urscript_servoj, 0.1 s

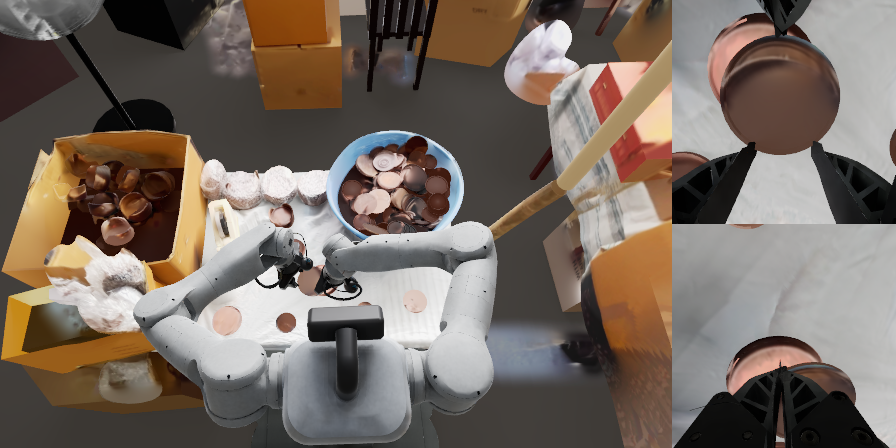R joints -10 -68 -22 -100 -53 -41 42, 331 36 34, 5 18 -98, -71 70 9, 0. L joints 41 -41 -18 -101 10 32 -72, 358 132 35, -4 -17 -98, -97 25 -1, 52. Camera -97 7 1264, 46 0 -89, -3 -100 -2
servoj([-0.1783, -1.1800, -0.3855, -1.7461, -0.9243, -0.7230, 0.7393]) # right
rq_move(255) # right
servoj([0.7208, -0.7177, -0.3134, -1.7545, 0.1688, 0.5614, -1.2530]) # left
rq_move(94) # left

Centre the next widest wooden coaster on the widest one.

servoj([-0.1591, -1.1597, -0.3992, -1.7572, -0.9454, -0.7158, 0.6992]) # right
servoj([0.6770, -0.7463, -0.2643, -1.7412, 0.1325, 0.5700, -1.2343]) # left
rq_move(97) # left
